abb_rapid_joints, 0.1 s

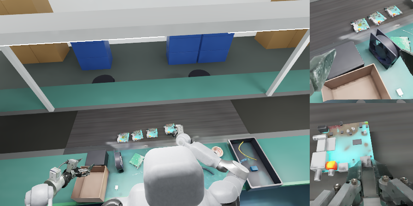R joints -26 52 -23 97 83 -32 53, 621 -153 61, 71 4 -71, 5 -100 0, 17. L joints 132 -47 -110 -122 -54 31 51, 306 440 299, 74 -34 -57, -43 -90 -1, 88. Camera -124 46 1228, 68 -3 -73, -7 -100 -2
T_ROB_R: MoveAbsJ [-25.7,52.2,-22.9,96.8,83.2,-31.7,53.2], vmax, fine, tool0;
T_ROB_R: g_MoveTo 16.8;
T_ROB_L: MoveAbsJ [132.4,-47.2,-110.4,-122.5,-53.7,31.0,50.5], vmax, fine, tool0;
T_ROB_L: g_MoveTo 88.2;

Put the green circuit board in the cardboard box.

T_ROB_R: MoveAbsJ [-25.0,47.1,-24.5,103.7,82.1,-36.3,45.6], vmax, fine, tool0;
T_ROB_R: g_MoveTo 0.0;
T_ROB_L: MoveAbsJ [135.5,-38.0,-111.6,-121.0,-54.1,29.8,53.3], vmax, fine, tool0;
T_ROB_L: g_MoveTo 79.0;
